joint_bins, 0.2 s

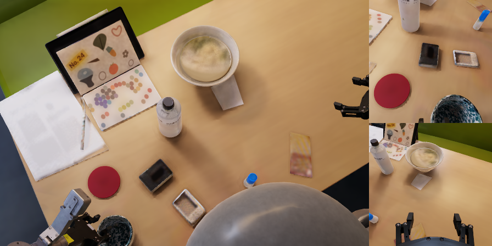R joints -71 32 83 -127 49 34 53, 259 -438 285, 76 29 -58, 37 -93 3, 69. L joints -1 67 20 -113 -26 34 -53, 310 194 86, 12 -61 -78, -93 -34 12, 35. Camera 115 65 1114, 30 -17 -94, -49 -87 0

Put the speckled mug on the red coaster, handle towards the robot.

128 128 128 128 128 128 128 255 123 121 134 131 133 129 129 127
